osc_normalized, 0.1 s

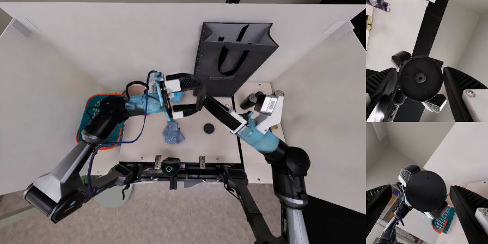R 246 -96 434, 60 79 10, 51 -28 -81, 93. L 266 -66 422, 16 -99 5, 33 10 94, 72. Camera 110 -25 690, 28 0 -96, 1 -100 0

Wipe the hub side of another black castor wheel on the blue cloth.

[0.004, 0.007, -0.002, 0.000, 0.000, 0.000, -0.98, -0.001, 0.000, -0.002, -0.002, 0.002, 0.003, -0.18]
